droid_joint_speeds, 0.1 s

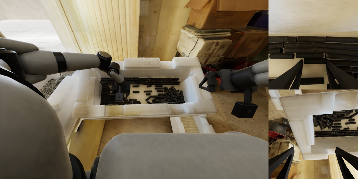R joints 46 77 108 -141 22 -66 -91, 325 -249 136, 56 3 -83, 1 100 5, 89. L joints -70 49 -76 -98 -29 -45 -66, 420 137 -50, -6 3 -100, -3 100 3, 49. Torso joints 320. Base. Camera 62 61 386, 70 0 -72, 1 -100 0

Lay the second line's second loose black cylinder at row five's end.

[0.00, 0.00, 0.00, 0.00, 0.00, 0.00, 0.00, 0.01, 0.00, 0.00, 0.00, 0.00, 0.00, 0.00, 0.00, 0.43, 0.000, 0.000, 0.000, 0.00]
